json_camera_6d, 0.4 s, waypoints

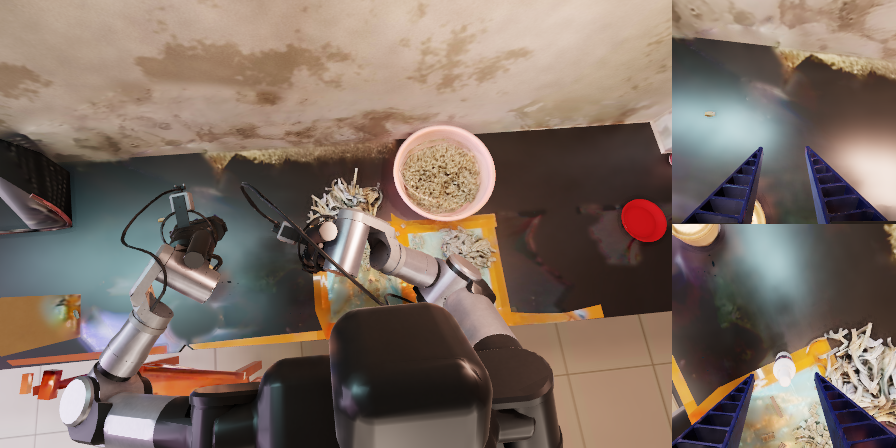R -68 61 976, -39 9 92, 34 -91 23, 62. L -329 -14 966, -16 -42 89, 97 -23 7, 44. Camera 1121, 0 -24 -97
{"right": {"position": [-0.068, 0.061, 0.976], "rotation": [-0.858, -0.396, -0.326, 0.335, -0.914, 0.229], "gripper": 0.062}, "left": {"position": [-0.329, -0.014, 0.966], "rotation": [-0.175, -0.880, -0.441, 0.972, -0.226, 0.066], "gripper": 0.044}}

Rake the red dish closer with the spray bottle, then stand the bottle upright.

{"right": {"position": [-0.072, 0.063, 0.975], "rotation": [-0.863, -0.387, -0.324, 0.325, -0.917, 0.231], "gripper": 0.060}, "left": {"position": [-0.328, -0.013, 0.967], "rotation": [-0.177, -0.882, -0.437, 0.972, -0.227, 0.065], "gripper": 0.044}}
